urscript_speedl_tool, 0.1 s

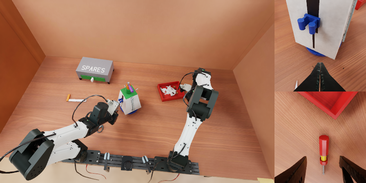R 393 866 508, 11 99 -10, 70 -1 71, 52. L -105 827 403, 47 62 63, 80 0 -60, 0. Camera 920, 2 83 55, 100 -2 0

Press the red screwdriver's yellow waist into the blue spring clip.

speedl(in_tool([0.000, 0.007, -0.005, 0.00, 0.00, 0.00]), a=5) # right
rq_move(113) # right
speedl(in_tool([0.000, 0.000, 0.000, 0.00, 0.00, 0.00]), a=5) # left
rq_move(255) # left
